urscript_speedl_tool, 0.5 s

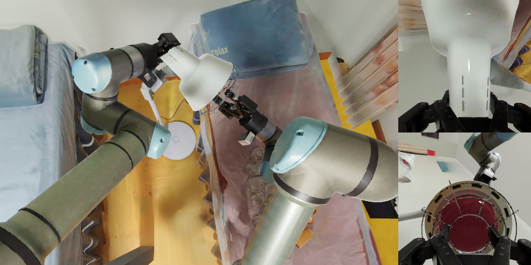R 70 783 370, -76 -48 43, 46 -87 -16, 69. L -87 686 468, 44 64 63, -63 72 -30, 64. Camera 1394, 0 95 30, 100 0 0

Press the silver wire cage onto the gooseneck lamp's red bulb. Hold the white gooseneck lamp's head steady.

speedl(in_tool([-0.001, -0.002, 0.005, 0.00, -0.01, 0.01]), a=5) # right
rq_move(94) # right
speedl(in_tool([0.001, 0.001, -0.001, 0.00, 0.00, 0.00]), a=5) # left
rq_move(123) # left
